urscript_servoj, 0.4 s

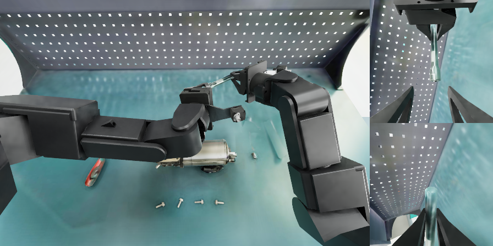R joints -17 12 11 -111 -97 -61 21, 602 -131 209, 77 45 -46, -40 -22 -89, 15. L joints 51 -23 -96 113 -19 16 -73, 509 -31 235, 89 -33 -30, -38 -20 -90, 48. Torso joints 12. Base. Camera 217 26 578, 51 0 -86, -1 -100 0
servoj([-0.2953, 0.2151, 0.1889, -1.9349, -1.6911, -1.0561, 0.3672]) # right
rq_move(217) # right
servoj([0.8908, -0.3973, -1.6738, 1.9795, -0.3330, 0.2835, -1.2675]) # left
rq_move(133) # left
set_torso([0.012])
set_base([0.000, 0.000, 0.0000])

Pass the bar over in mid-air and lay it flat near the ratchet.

servoj([-0.2883, 0.1881, 0.1832, -1.9408, -1.6835, -1.0492, 0.3405]) # right
rq_move(255) # right
servoj([0.8908, -0.3928, -1.6644, 1.9483, -0.3304, 0.2835, -1.2494]) # left
rq_move(135) # left
set_base([0.000, 0.000, 0.0003])
